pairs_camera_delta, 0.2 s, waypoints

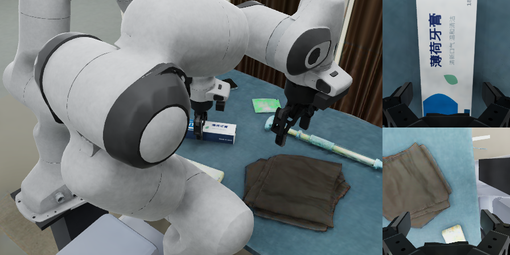R 231 15 966, -3 78 62, -73 41 -55, 85. L 35 1 1402, 3 69 72, -20 71 -68, 85. Camera 922, 0 -78 -63

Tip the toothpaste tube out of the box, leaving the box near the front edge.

L: position x=+3 y=+5 z=+7 rotation rx=+0.0 ry=-0.2 rz=+0.0
